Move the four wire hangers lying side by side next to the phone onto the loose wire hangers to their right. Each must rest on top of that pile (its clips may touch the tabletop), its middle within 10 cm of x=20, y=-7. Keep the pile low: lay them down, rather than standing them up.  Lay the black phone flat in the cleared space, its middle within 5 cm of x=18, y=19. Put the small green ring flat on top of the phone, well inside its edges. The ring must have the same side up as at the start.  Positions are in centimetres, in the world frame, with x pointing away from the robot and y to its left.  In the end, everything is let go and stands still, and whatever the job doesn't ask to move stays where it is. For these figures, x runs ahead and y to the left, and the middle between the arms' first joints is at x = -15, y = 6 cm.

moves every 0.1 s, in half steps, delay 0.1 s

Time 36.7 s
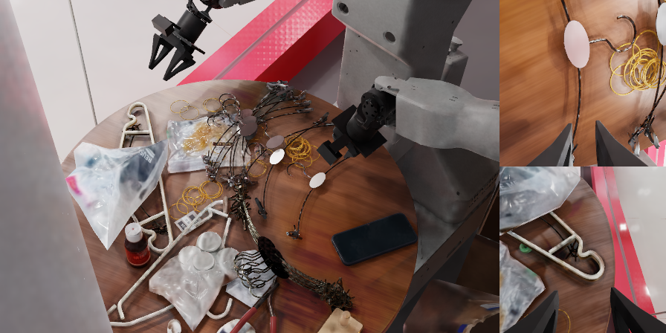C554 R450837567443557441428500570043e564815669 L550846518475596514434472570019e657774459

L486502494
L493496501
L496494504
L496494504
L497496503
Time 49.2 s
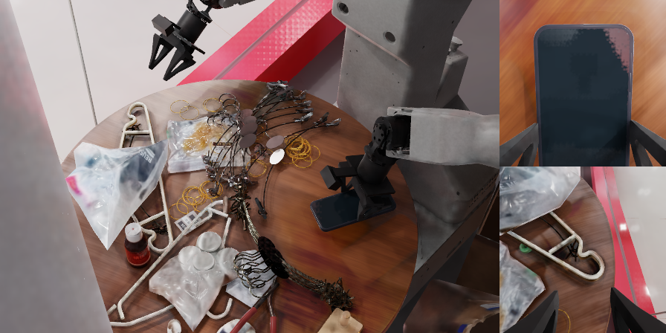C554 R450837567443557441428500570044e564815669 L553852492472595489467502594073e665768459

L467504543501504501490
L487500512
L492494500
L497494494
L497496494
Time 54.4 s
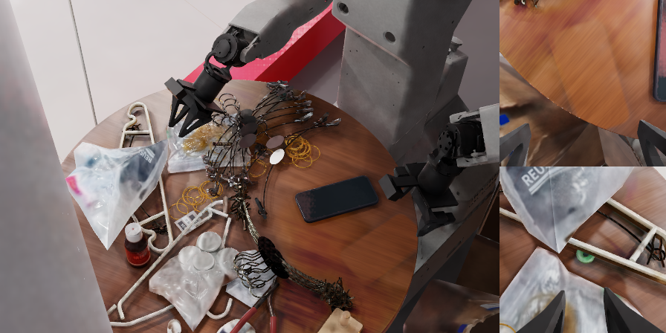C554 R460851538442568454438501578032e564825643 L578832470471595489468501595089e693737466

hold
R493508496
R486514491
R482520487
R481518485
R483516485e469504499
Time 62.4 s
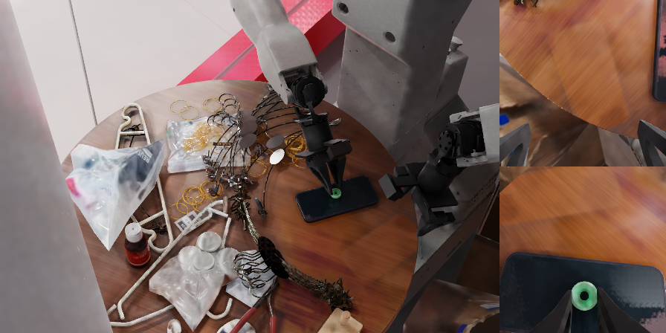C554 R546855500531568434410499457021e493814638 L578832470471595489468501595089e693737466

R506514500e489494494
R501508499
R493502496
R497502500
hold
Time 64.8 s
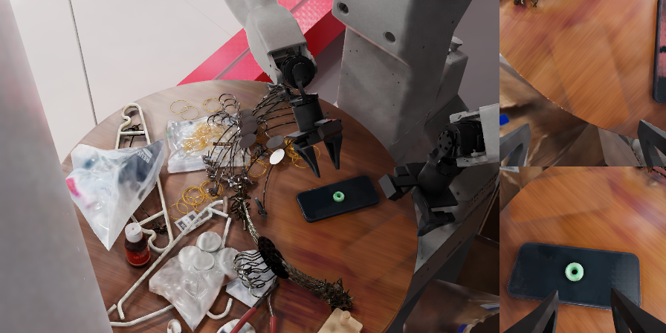C554 R540843507533568435410501456044e485808644 L578832470471595489468501595089e693737466

R451432541
R471450530e457454527
R485460519e463460516
R487472504
R493480496494502503500
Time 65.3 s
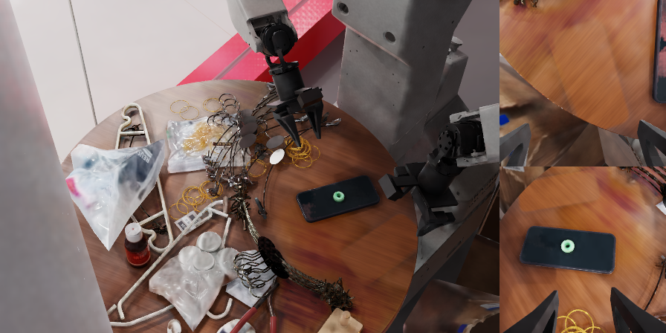C554 R531832516533569436410502456044e476797652 L578832470471595489468501595089e693737466

R504486496
R507486496
R507488496
R507488496
R506490497
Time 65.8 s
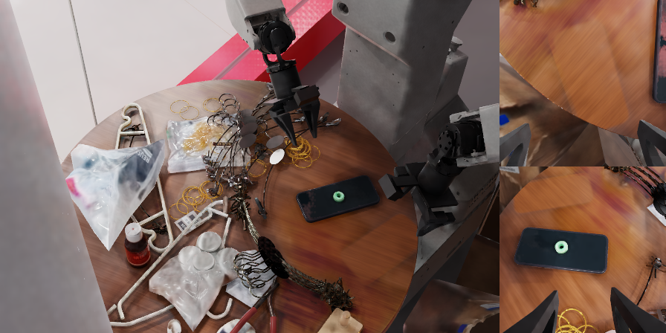C554 R530831515532569435410500456044e475796653 L578832470471595489468501595089e693737466

R501494499
hold
hold
hold
hold
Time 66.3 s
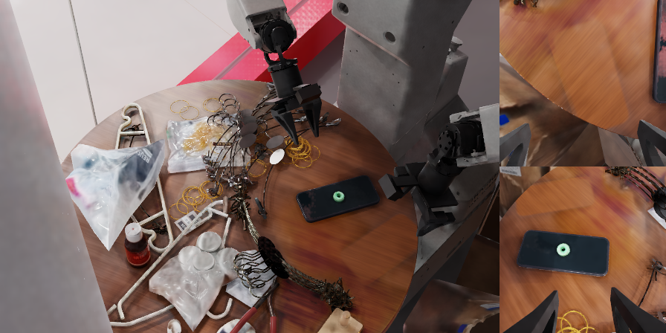C554 R530830515532568434410500456044e475796652 L578832470471595489468501595089e693737466

hold
hold
hold
hold
hold
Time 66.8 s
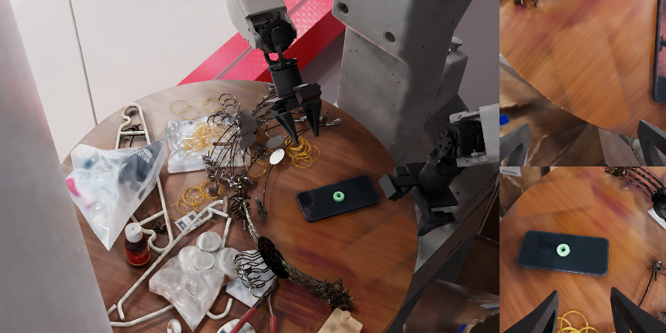C554 R530830515532568434410500456044e475796652 L578832470471595489468501595089e693737466

hold
hold
hold
hold
hold
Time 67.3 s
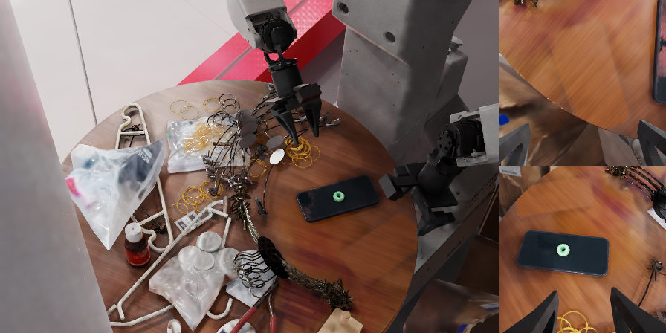C554 R530830515532568434410500456044e475796652 L578832470471595489468501595089e693737466

done
